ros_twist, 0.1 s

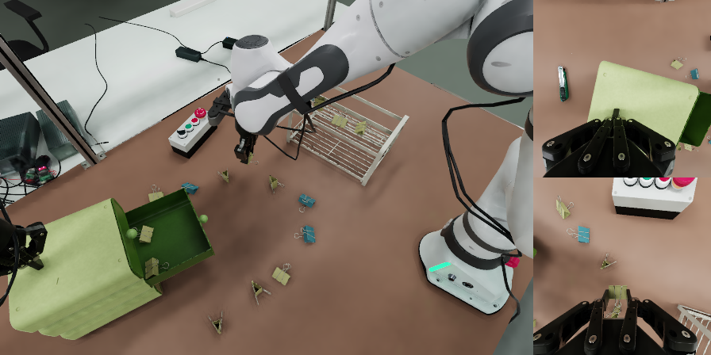R 581 -335 100, 2 9 -100, 43 -90 -7, 39. L 582 196 234, 0 -1 -100, -1 -100 1, 0. Camera 153 3 780, 40 -39 -83, -70 -72 0

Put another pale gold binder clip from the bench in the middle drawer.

right_twist: {linear: {x: -0.064, y: 0.234, z: 0.162}, angular: {x: 0.45, y: -0.13, z: 0.06}}
right_gripper: {position: 0.000}
left_twist: {linear: {x: 0.000, y: 0.000, z: 0.000}, angular: {x: 0.00, y: 0.00, z: 0.00}}
left_gripper: {position: 0.000}
